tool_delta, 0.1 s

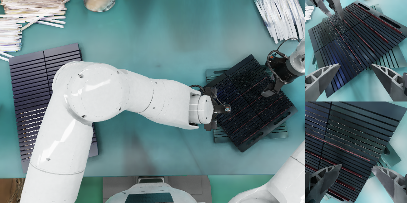R 457 825 232, -10 99 -14, 57 17 80, 79. L 240 823 143, 51 85 15, -1 18 -98, 79. Camera 859, 0 98 20, 100 0 0

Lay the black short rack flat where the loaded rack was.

R503497499500500500500 L501498502500500501500
